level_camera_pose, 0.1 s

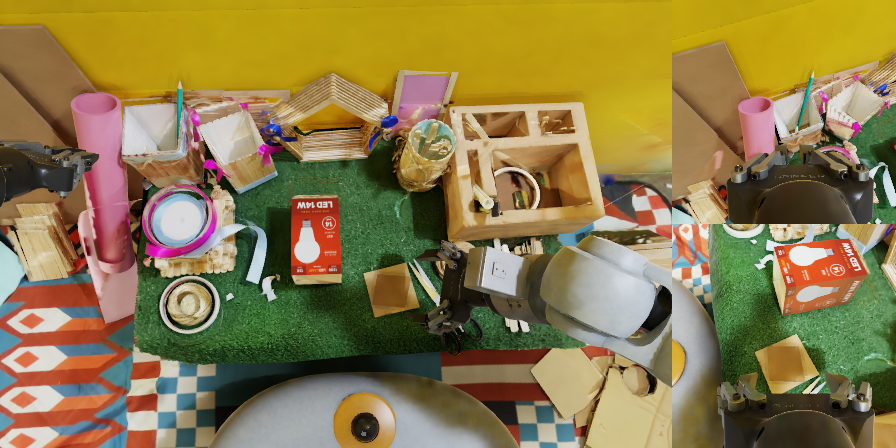R 119 724 89, -45 89 11, 21 -1 98, 81. L -298 546 225, 8 87 49, 97 5 -25, 16. Camera 776, 0 97 25, 100 0 0
R530681272455589511521499598081 L426636306508587549597505475016

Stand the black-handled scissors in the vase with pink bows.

R538673264456586526549499587083 L425636306508587549597505475016
